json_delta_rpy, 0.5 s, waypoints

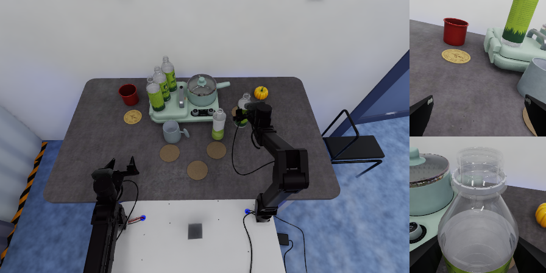R 463 -272 180, 92 20 -35, 22 -98 -1, 63. L 235 287 128, 98 -8 -18, -4 -98 22, 88. Camera -198 -42 977, 53 -3 -85, -5 -100 0

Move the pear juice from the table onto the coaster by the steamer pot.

{"right": {"position": {"x": 101.1, "y": -22.1, "z": -21.4}, "rotation": {"roll": 0.0, "pitch": -1.2, "yaw": -11.7}, "grip": 0.66}}
